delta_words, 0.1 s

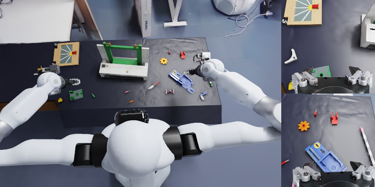R 316 979 495, -5 91 41, 100 1 9, 90. L -449 983 428, -3 92 39, 100 0 9, 90. Camera 1167, -1 94 34, 100 1 0

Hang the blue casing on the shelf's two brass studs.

R right 5 down 4 near 7 tipnear 1 tipright 1 L down 2 near 6 tipnear 1
